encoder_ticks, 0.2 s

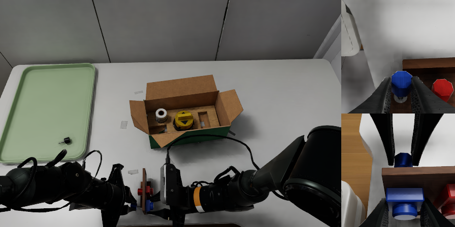R joints 52 116 -27 -39 -48 4, 132 41 39, 1 82 -57, 100 0 1, 26. L joints -41 89 -24 -59 22 -76, 132 95 52, -1 -42 -91, 100 -2 0, 16. Camera -1 -2 698, 53 -1 -85, -2 -100 0
2636,3367,1739,1600,1498,2099,26,1578,3061,1780,1379,2293,1181,16

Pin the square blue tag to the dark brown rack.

2636,3367,1739,1600,1498,2099,15,1571,3065,1775,1379,2291,1168,0
